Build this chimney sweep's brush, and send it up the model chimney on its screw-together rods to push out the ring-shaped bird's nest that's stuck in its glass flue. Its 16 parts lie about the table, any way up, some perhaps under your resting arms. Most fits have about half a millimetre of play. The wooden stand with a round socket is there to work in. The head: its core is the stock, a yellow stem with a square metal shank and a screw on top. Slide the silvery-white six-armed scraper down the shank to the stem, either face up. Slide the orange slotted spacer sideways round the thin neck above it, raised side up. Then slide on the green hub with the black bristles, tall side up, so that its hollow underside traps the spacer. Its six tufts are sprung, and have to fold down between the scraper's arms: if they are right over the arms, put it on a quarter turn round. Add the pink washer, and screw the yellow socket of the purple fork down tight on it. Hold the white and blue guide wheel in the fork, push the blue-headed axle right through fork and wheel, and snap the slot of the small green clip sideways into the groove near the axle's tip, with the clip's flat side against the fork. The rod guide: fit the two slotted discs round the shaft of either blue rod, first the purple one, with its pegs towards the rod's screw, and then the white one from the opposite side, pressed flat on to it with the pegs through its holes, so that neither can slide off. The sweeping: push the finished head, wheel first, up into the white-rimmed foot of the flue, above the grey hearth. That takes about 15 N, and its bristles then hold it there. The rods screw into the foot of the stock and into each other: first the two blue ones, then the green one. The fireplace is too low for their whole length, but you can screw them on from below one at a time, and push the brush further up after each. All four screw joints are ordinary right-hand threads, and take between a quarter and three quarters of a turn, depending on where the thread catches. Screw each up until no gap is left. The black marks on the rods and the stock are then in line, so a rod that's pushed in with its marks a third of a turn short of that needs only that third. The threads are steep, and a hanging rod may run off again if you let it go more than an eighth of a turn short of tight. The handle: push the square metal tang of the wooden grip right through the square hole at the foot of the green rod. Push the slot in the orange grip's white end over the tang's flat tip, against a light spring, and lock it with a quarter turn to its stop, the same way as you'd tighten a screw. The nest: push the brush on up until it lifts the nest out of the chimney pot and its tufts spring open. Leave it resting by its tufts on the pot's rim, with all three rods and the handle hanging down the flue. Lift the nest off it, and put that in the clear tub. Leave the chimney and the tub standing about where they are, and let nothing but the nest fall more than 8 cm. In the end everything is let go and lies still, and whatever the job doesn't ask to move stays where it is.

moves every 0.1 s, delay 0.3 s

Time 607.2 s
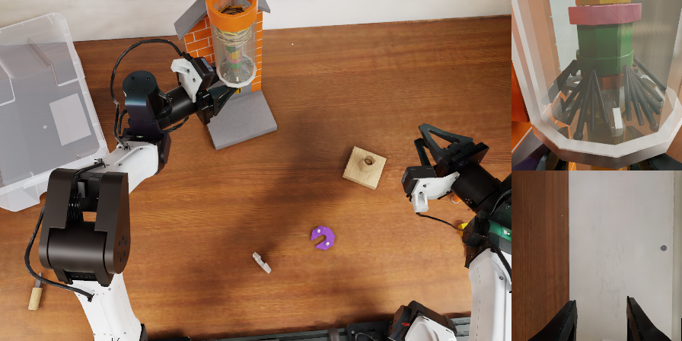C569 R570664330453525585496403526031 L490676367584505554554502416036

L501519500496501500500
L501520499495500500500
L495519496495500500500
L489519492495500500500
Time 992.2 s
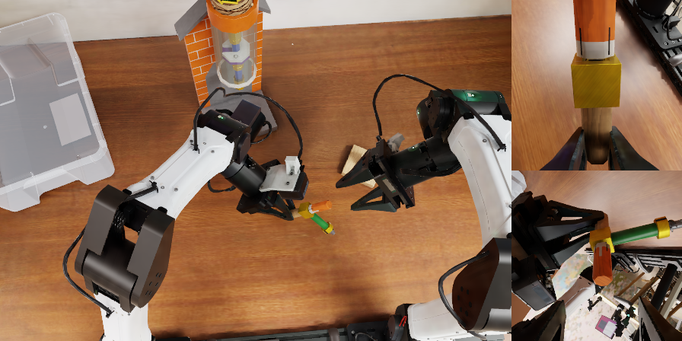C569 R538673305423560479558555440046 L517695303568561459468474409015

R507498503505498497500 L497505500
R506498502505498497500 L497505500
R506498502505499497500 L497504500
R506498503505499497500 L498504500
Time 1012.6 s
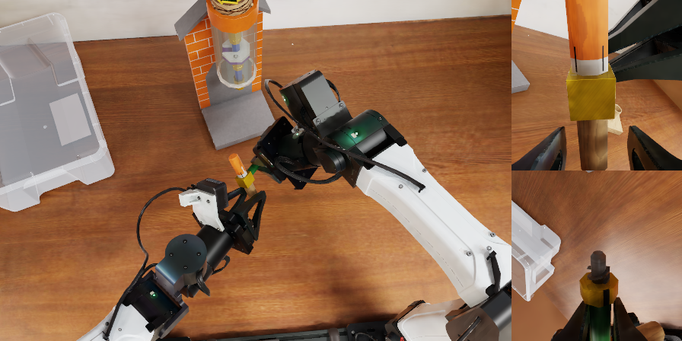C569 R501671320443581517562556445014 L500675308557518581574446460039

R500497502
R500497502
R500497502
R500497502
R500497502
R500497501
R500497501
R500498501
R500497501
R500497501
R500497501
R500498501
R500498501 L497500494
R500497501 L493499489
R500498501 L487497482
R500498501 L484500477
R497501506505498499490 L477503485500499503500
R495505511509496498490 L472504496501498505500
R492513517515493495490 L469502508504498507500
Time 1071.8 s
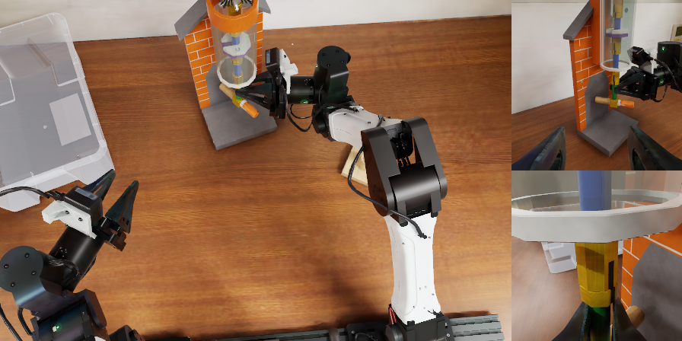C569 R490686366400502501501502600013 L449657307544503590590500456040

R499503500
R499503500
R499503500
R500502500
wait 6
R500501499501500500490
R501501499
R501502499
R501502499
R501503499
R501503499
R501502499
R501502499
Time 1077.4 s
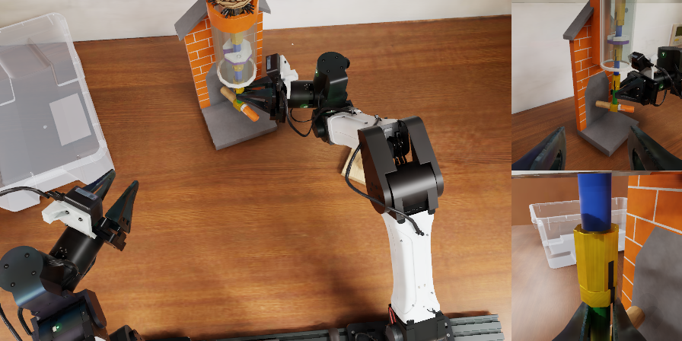C569 R491689366400502501501500600013 L449657307544503590590500456040

R496501499
R497501500
R497501500
R497501500
R497501500
R497501500
R497500500
R498500500
R498500499
R498500499
R498500499
R499498500
R500497500
R500497500500500500534
R500497500500500500534
R500497500500500500522
R500497500
R500497500
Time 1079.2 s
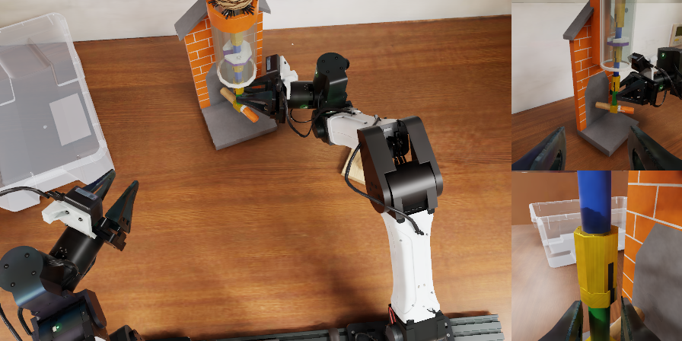C569 R491690366400502501501500600034 L449657307544503590590500456040

R500497500
R500497500
R500497500
R500497500
R500497500
R500497500
R500497500
R500497500
R500497500
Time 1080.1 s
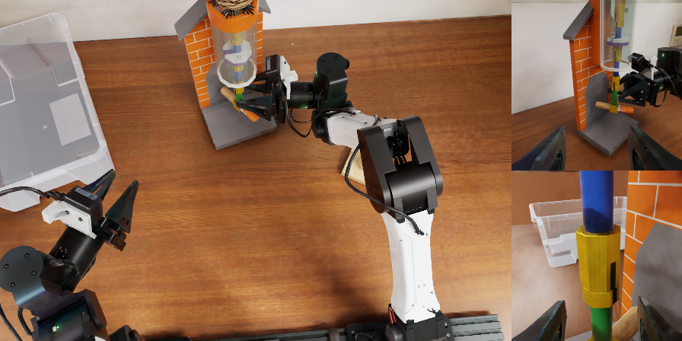C569 R491690366400502501501501600045 L449657307544503590590500456040

R500497500
R500497500
R500497500
R500497500
R500497500
R500497500
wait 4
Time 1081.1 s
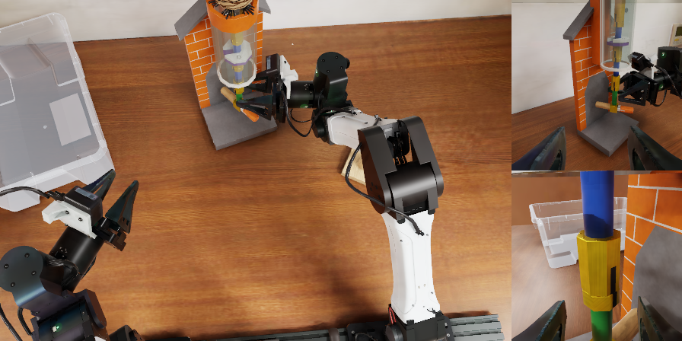C569 R491689366400502501501500600045 L449657307544503590590500456040

R505500500 L503489507500501500540
R509500501 L505478514500503500540
R514499501 L507465520501503501534
R519499501 L507460525501502501517
R523500501 L507460526502501501508
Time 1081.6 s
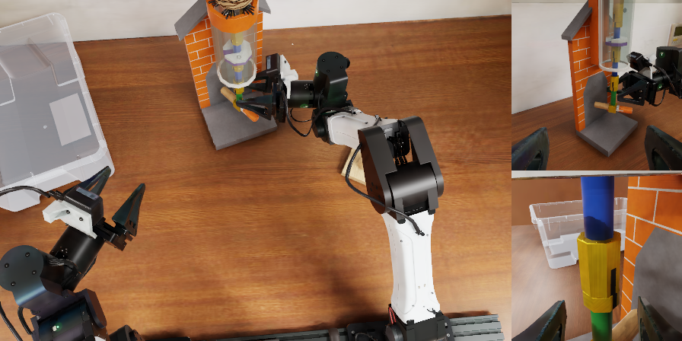C569 R491689366400502501501500600045 L450656308546503589589500454070

R519503499 L503471519
R521506502499501500500 L504473520501499501500
R524507505498503500500 L508471524501500500500
R530507509498505500500 L511463529502501501500
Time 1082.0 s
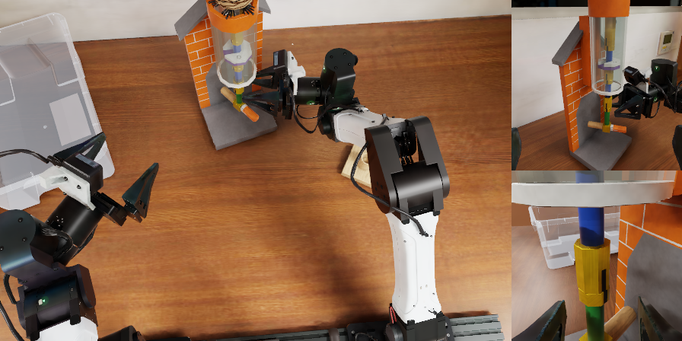C569 R495687367400501502502499600045 L453645315551503586586500449095

R525507507498504500500 L507473522
R523506507499503500500 L508474522501500500500
R522505506499503500500 L512474525501501500500
R526505508499504500500 L516470530
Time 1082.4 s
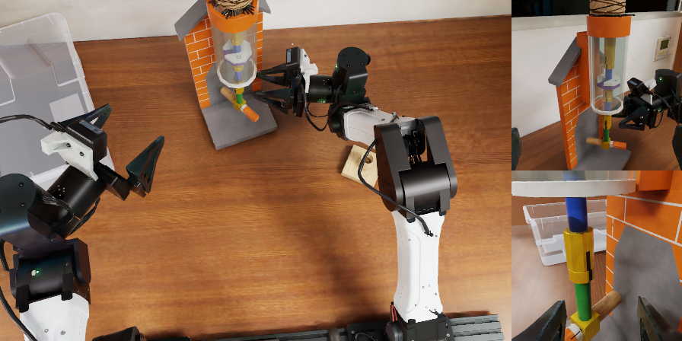C569 R501687370400501506506499600045 L457637322553504584585500447095

R522505506498503500500 L511478523
R518505504498502500500 L513478523501499500500
R513505502498501500500 L516477526501500500500
R512505502499501500500 L521474531501501500500
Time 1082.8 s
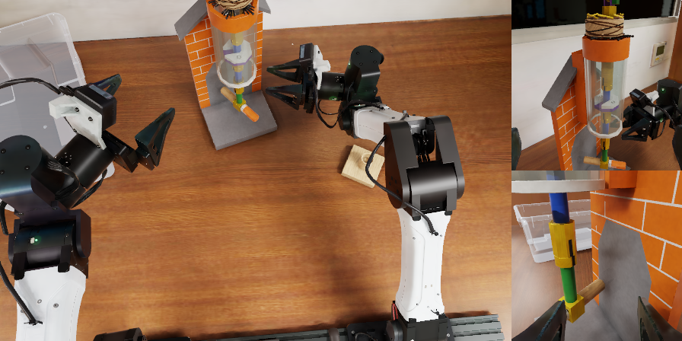C569 R507687373401501511511499599045 L462630330556503583583500444095

R511505502 L514481523
R509505501 L516483522501500500500
R507505500 L521481524
R506505499 L525480527501501500500
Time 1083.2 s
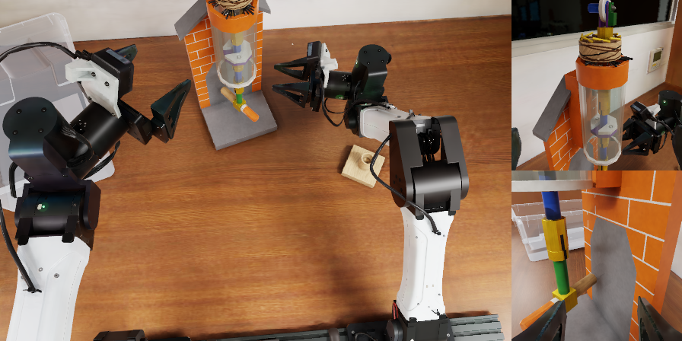C569 R510687374401501513513499599045 L468624338559503581581500441095

R506505499 L516487520
R505505499 L512490518
R504505499 L513490516501499499500
R503505499 L515490517
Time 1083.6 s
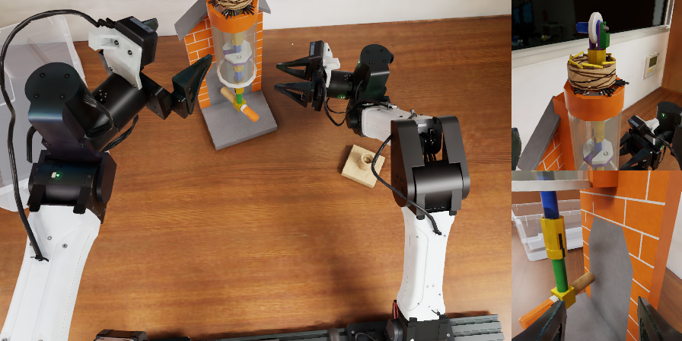C569 R511687375401501513513499599045 L476620345561503579579501439095

R503505499 L512492516
R502505499 L509492513
R501505499 L507492511
R501505499 L506493510
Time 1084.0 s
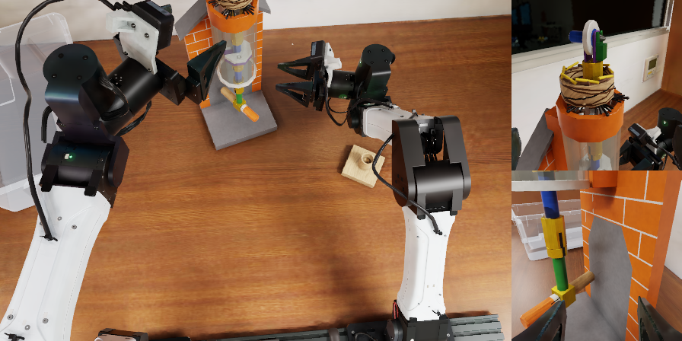C569 R512687375401501513513499599045 L480619349562503579579501438095

R501505499 L506494511
R501505499 L506495512
R501505500 L506495511
R501504500 L505494510
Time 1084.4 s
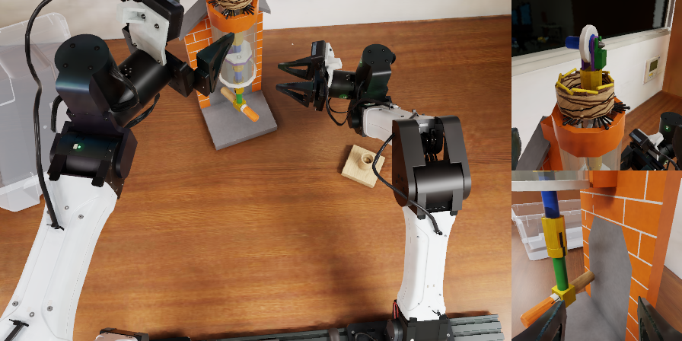C569 R512687375401501513513499599045 L483618351561503579579501439095

R501504500 L503494507
R500504500 L502493505
R500504500 L502494504
R500504500 L502494504
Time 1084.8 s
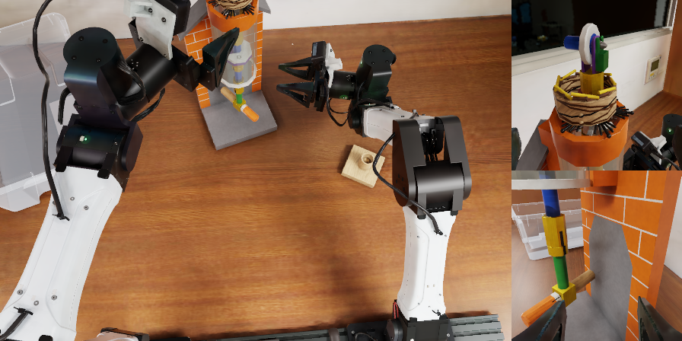C569 R512687375401501513513499599045 L484618354561503579579501439095

R500504500 L502494504
R500504500 L502494504
R500504500 L502494504
R500504500 L501495503
R500504500 L500497502
R500503500 L500498501
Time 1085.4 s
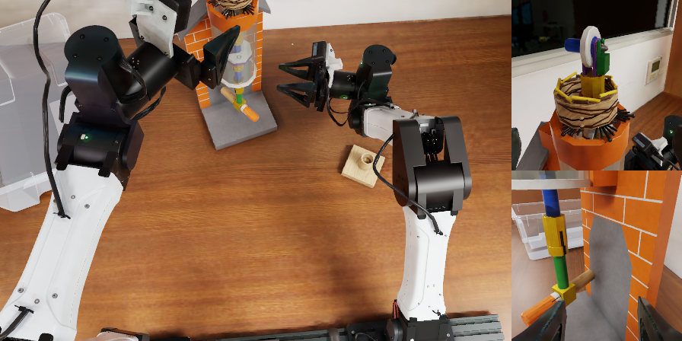C569 R512687375401501513513499599045 L484618354561503579579501439095

R500503500
R500503500
R500503500
R500503500
R500503500
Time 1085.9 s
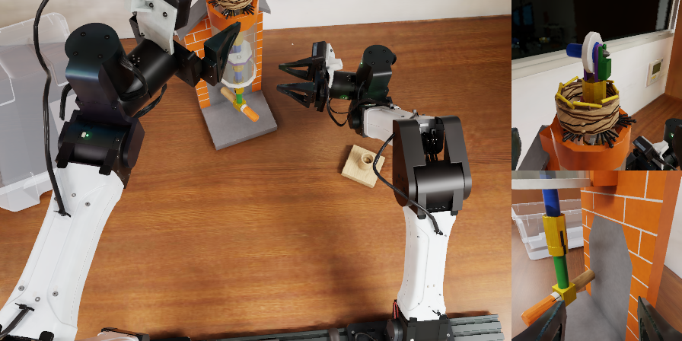C569 R512687374401501513513499599045 L484617355560502580580500440095

R500503500
R500503500 L503500506
R500502500 L507501511
R500502500 L509502515
R500502500 L509504516
R500502500 L508502516
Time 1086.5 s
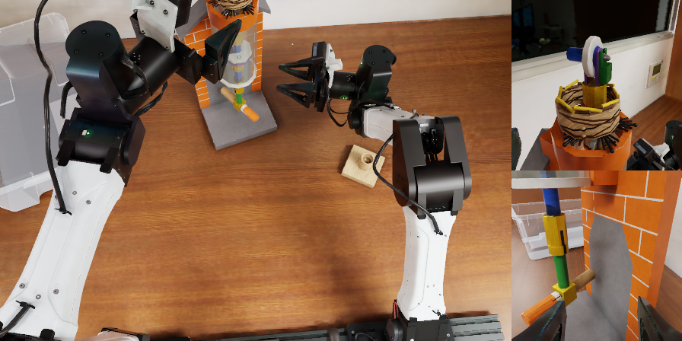C569 R512688374401501513513499599045 L485616356561502580580501439095

R500502501 L508501515
L505500510
L504500508
L504500508
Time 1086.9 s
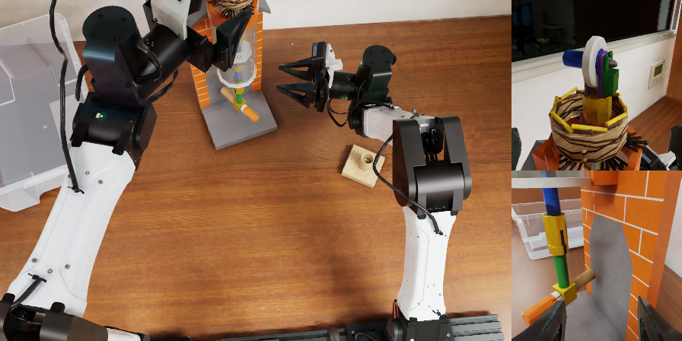C569 R512688374401501513513499599045 L489617361561502579579500439095

L504500509
L503502507
L503503507
L504502507
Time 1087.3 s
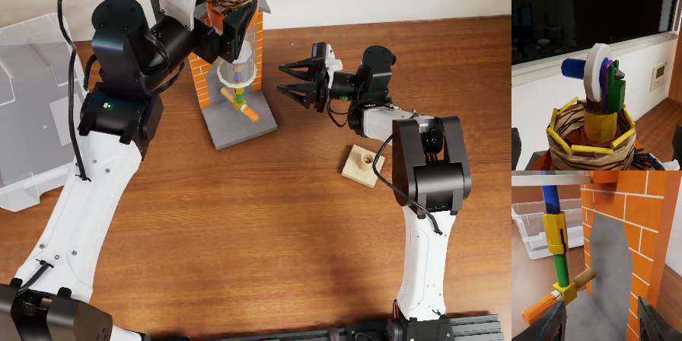C569 R512688374401501513513499599045 L490617365561502579579501439095

L504502508
L503502506
L502502504
L501502501
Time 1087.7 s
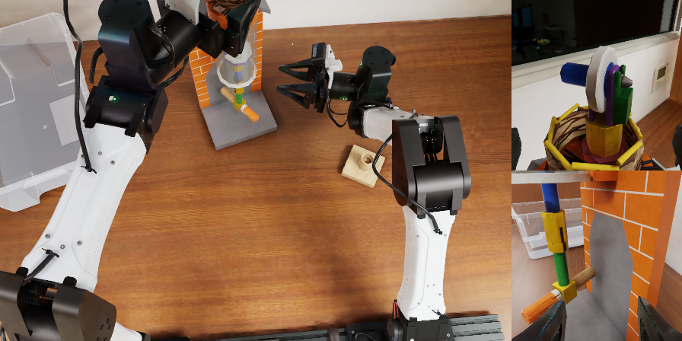C569 R512688374401501513513500599045 L492617367561502580580501439095

hold
L500502500
L500502501
L500502500
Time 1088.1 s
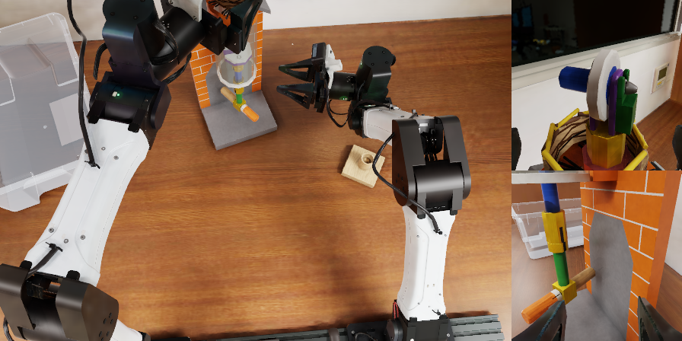C569 R512688374401501513513499599045 L492617368560502580580501440095

L500502500
L500503500
L500503500
L500503500
L500503500
L500503500
L500503500
L500503500
L500503500
L500503500499501500495
L500502500499501500495
L500502500499501500494
L500502500499501500494
L500502500499501500494
L499502501499501500494
L499502501499500500494
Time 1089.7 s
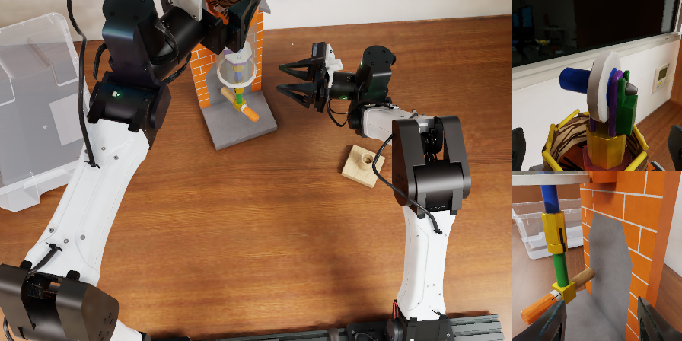C569 R512688375401501513513499599045 L492617368560502580580501440088

L499501501500500500494
L499500500500500500494
L499500500500500500494
L499499500500500500494
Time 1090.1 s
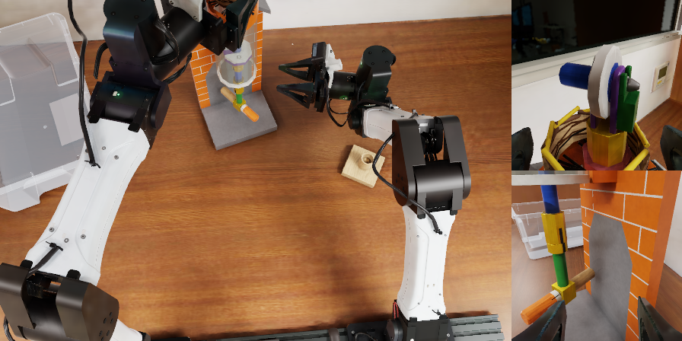C569 R512688375401501513513499599045 L492618368560502580580500440079

L499499500500500500494
L499499500500500500494
L499499500500500500494
L499499500500500500494
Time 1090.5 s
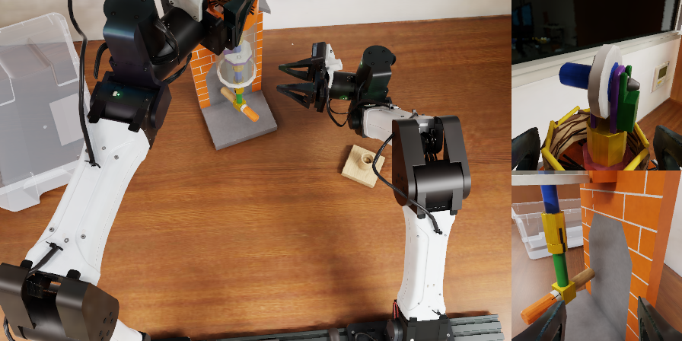C569 R512688375401501513513499599045 L492618368560502580580500440070

L499499500501500500494
L499499500501500500494
L499499500501500500494
L499499500501500500495
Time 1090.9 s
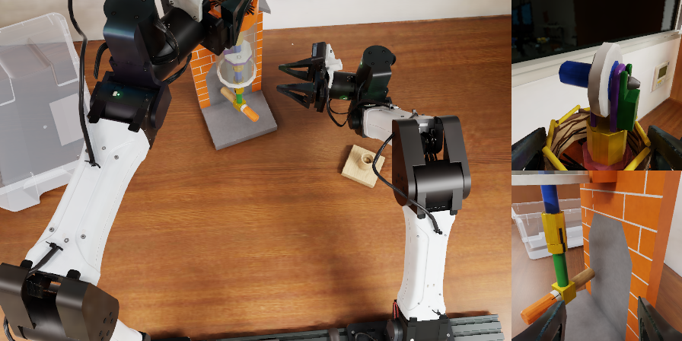C569 R512688375401501513513499599045 L492618368560503580580500440062

L499499500500500500495
L499499500501500500507
hold
hold
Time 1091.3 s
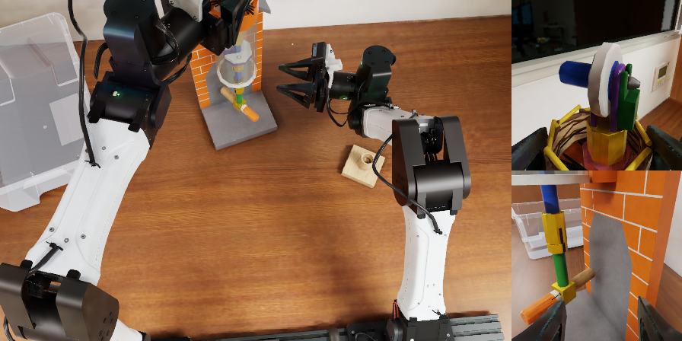C569 R512688375401501513513499599045 L492618368560503580580500440061

hold
L500496499
L500493498
L501489497
L501486497
L501483497
L501483498
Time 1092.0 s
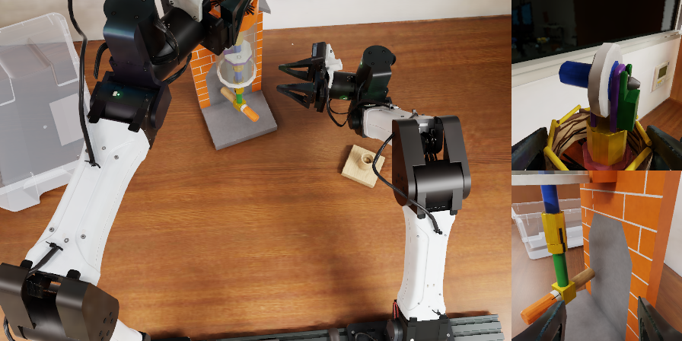C569 R512688375401501513513499599045 L492618368560503580580500440061

L501484498
L502486498
L502491499
L502495500
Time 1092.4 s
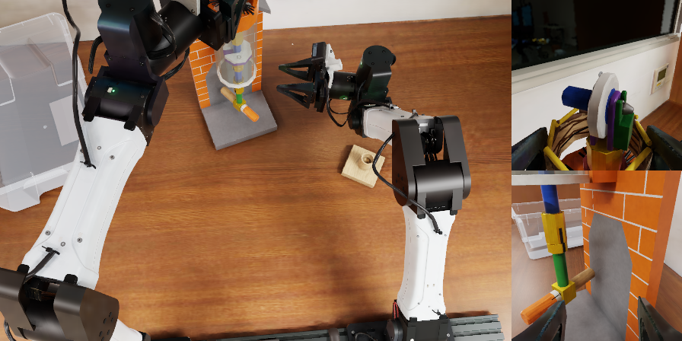C569 R512688375401501513513499599045 L492613368560502580580500440061

L502498500
L502499500
L502498499
L502498499
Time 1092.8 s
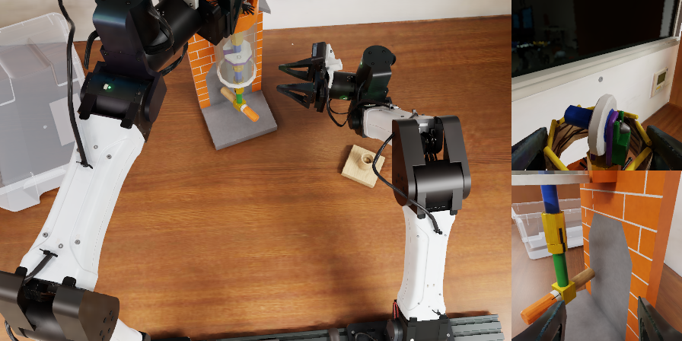C569 R512688375401501513513499599045 L492611367560502580580500440061

L502498499
L502498499
L502498499
L502498499
L502498499
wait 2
